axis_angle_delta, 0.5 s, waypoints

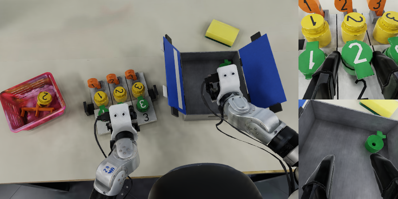R 408 -157 65, 85 7 -52, 16 -98 12, 47. L 333 121 44, 88 11 -46, 13 -99 1, 36. Camera 76 54 682, 41 -2 -91, -4 -100 0

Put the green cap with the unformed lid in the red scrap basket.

right position: 5.2 -4.4 -1.8; rotation: 0.24 0.06 -0.97 32.6; gripper: 4.7
left position: 0.1 -0.2 0.2; rotation: -0.23 -0.79 -0.57 0.5; gripper: 0.0
